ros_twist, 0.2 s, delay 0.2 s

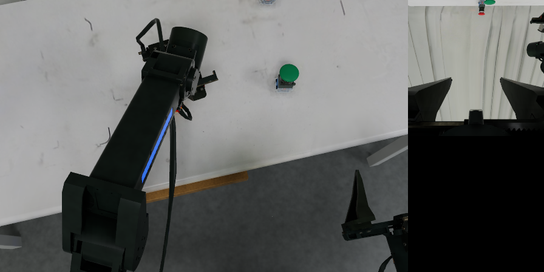R 243 -250 245, 100 -1 -3, 1 100 -1, 84. L 507 45 58, 31 6 -95, -17 99 1, 42. Camera 172 40 817, 30 -5 -95, -18 -98 0

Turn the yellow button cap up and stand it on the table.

right_twist: {linear: {x: 0.023, y: 0.016, z: -0.011}, angular: {x: 0.15, y: 0.12, z: 0.11}}
right_gripper: {position: 0.070}
left_twist: {linear: {x: -0.002, y: 0.000, z: 0.049}, angular: {x: 0.00, y: 0.00, z: 0.00}}
left_gripper: {position: 0.000}
